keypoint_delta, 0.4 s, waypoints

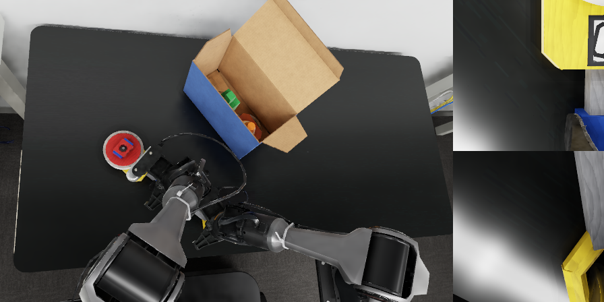R 182 835 25, 0 100 0, 79 0 61, 0. L 48 831 131, -20 97 16, 61 0 79, 27. Camera 850, 24 94 25, 97 -25 0

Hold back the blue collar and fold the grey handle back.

R510501493499499500499499500 L486499509486500480518500523
